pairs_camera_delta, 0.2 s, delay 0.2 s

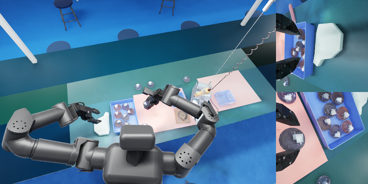R 70 94 1290, -44 36 82, 25 -83 49, 63. L -286 186 1164, 47 32 82, -27 -84 48, 61. Camera 1272, 2 -50 -87

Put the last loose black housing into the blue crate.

R: position x=-75 y=+64 z=-37 rotation rx=+0.6 ry=-8.1 rz=-14.4 grip=-10 | L: position x=+0 y=+0 z=+0 grip=-1
